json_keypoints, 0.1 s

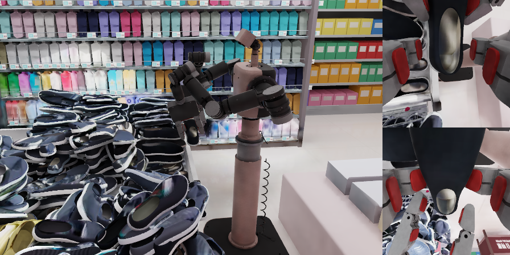R 335 -22 334, 0 27 -96, -100 2 1, 42. L 340 43 342, -26 -47 -84, -96 9 25, 95. Camera 525 1774 1015, -10 -93 -34, -99 10 0
{"right": {"points": [334.9, -54.3, 449.9, 365.4, -22.8, 334.0, 303.8, -21.6, 334.5]}, "left": {"points": [371.6, 99.2, 443.5, 284.7, 48.2, 356.7, 395.1, 38.3, 327.7]}}

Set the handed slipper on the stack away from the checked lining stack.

{"right": {"points": [335.3, -58.0, 440.9, 346.2, -26.3, 325.1, 324.1, -25.8, 325.3]}, "left": {"points": [371.5, 104.3, 456.4, 284.1, 53.4, 369.7, 395.8, 43.2, 340.5]}}
